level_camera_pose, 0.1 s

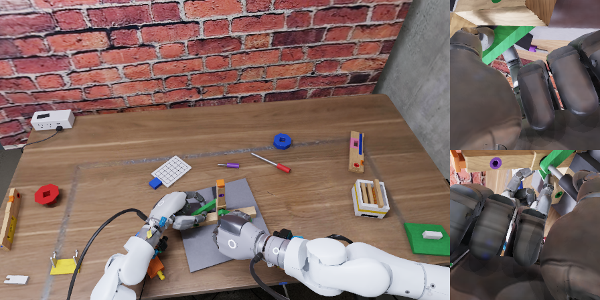R 21 740 363, 3 64 76, 94 24 -24, 32, tips -58 -145 231, -55 -184 231, -26 -147 132, -5 -150 127, 11 -158 120. L -58 824 467, 66 73 19, -23 -5 97, 10, tips -67 159 213, -67 176 214, -34 149 119, -14 153 120, 4 157 115. Camera 873, 0 76 65, 100 0 0
R505685341503564576594524476032t500500500i500500500m500500500r500500500l500500500 L485706367566573519477495597010t500500500i500500500m500500500r500500500l500500500

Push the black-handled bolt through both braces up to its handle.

R504687340499558581598517488034 L485706367566573519477495597000
